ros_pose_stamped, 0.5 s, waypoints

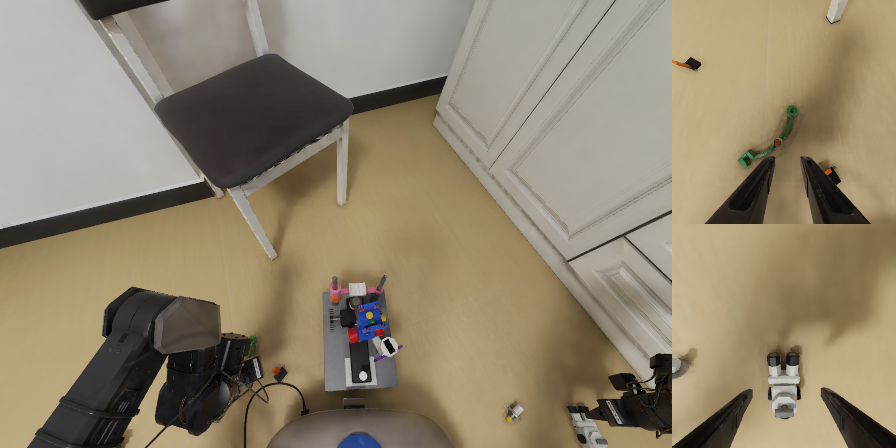R 135 -589 82, -18 2 -98, -5 -100 -1, 65. L 247 273 94, 25 8 -96, 33 -95 1, 25. Camera 230 40 823, 51 0 -86, -1 -100 0
right_pose: {position: {x: 0.1354, y: -0.5885, z: 0.0819}, orientation: {x: -0.996, y: 0.024, z: 0.091, w: 0.006}}
right_gripper: {position: 0.0648}
left_pose: {position: {x: 0.2468, y: 0.2726, z: 0.0942}, orientation: {x: -0.977, y: -0.165, z: -0.133, w: 0.016}}
left_gripper: {position: 0.0254}

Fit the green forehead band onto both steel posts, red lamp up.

right_pose: {position: {x: 0.1297, y: -0.5943, z: 0.0680}, orientation: {x: -0.996, y: 0.023, z: 0.091, w: 0.005}}
right_gripper: {position: 0.0639}
left_pose: {position: {x: 0.2457, y: 0.2783, z: 0.0797}, orientation: {x: -0.977, y: -0.167, z: -0.131, w: 0.018}}
left_gripper: {position: 0.0261}
